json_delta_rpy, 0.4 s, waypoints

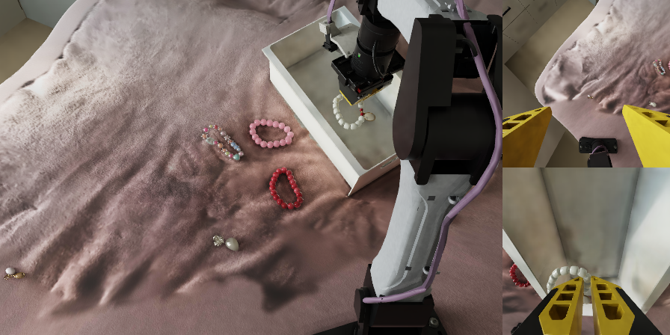R 363 -343 125, 14 -6 -99, 21 -97 9, 8. L 273 275 321, 49 2 -87, 0 -100 -2, 94. Camera -130 5 706, 56 -18 -81, -29 -96 1

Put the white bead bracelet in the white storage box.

{"right": {"position": {"x": 21.4, "y": -15.3, "z": -73.2}, "rotation": {"roll": -0.3, "pitch": -0.8, "yaw": 3.0}, "grip": 0.05}}
